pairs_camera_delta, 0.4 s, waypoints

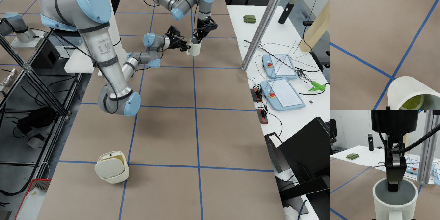R 152 -445 1244, 81 -11 57, 45 74 -50, 51. L 244 -478 1270, 1 56 83, -89 38 -25, 6. Camera 1020, -1 -56 -83

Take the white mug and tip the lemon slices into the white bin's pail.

R: position x=+7 y=+1 z=+3 grip=-41 | L: position x=+0 y=+0 z=+0 grip=-6
